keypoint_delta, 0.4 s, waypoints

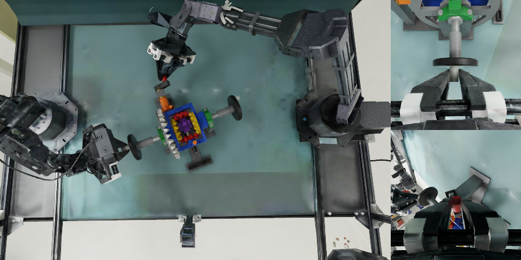R -89 690 286, -44 64 -63, 66 71 26, 13. L -194 677 56, 53 81 24, 39 2 -92, 12. Camera 797, 2 99 16, 100 -2 0

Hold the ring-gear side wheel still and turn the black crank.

R492489496503504502498497500 L500500500498500504502500496
